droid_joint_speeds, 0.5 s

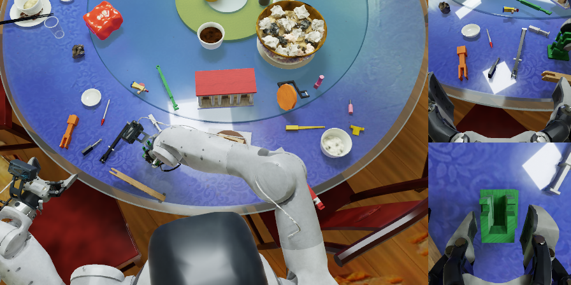R joints -161 104 142 -70 42 10 35, 447 201 56, 27 42 -86, 84 -54 0, 57. L joints 109 -72 -146 -118 17 -49 -66, 352 453 175, 90 -35 -27, -36 -93 0, 126. Camera 58 -22 1139, 36 1 -93, 1 -100 -1

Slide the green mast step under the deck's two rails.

[-0.07, 0.05, -0.03, 0.09, -0.02, -0.02, -0.01, 0.58, 0.00, 0.00, 0.00, 0.00, 0.00, 0.00, 0.00, 0.00]
